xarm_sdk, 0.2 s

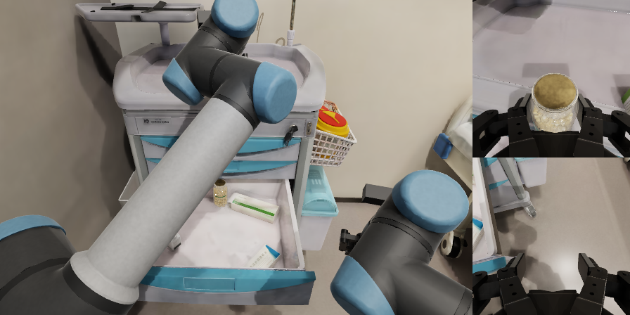R 283 -267 771, 41 -11 -91, -26 -97 0, 60. L 638 64 1024, 77 21 -60, 26 -97 0, 47. Camera -104 -12 1270, 83 3 -56, 3 -100 0
right.set_servo_cartesian([282.8, -266.5, 771.5, -179.9, -25.1, -15.0])
right.set_gripper_position(597)
left.set_servo_cartesian([637.6, 63.7, 1023.7, -179.7, -53.0, 14.7])
left.set_gripper_position(467)

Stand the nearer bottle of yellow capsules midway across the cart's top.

right.set_servo_cartesian([282.6, -266.3, 771.5, -180.0, -25.1, -15.0])
right.set_gripper_position(596)
left.set_servo_cartesian([653.2, 63.4, 1022.8, -179.9, -53.0, 14.8])
left.set_gripper_position(68)
